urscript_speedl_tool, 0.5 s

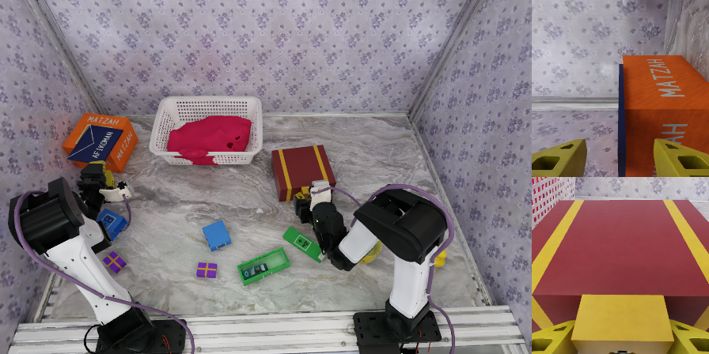R 146 791 489, -16 31 94, 99 1 17, 49. L -454 735 536, 1 2 100, 1 100 -2, 40. Camera 848, 2 82 57, 100 -2 0

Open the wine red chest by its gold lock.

speedl(in_tool([0.001, 0.001, 0.000, 0.00, 0.00, 0.00]), a=5) # right
rq_move(144) # right
speedl(in_tool([0.000, -0.005, 0.000, 0.02, 0.00, 0.00]), a=5) # left
rq_move(144) # left
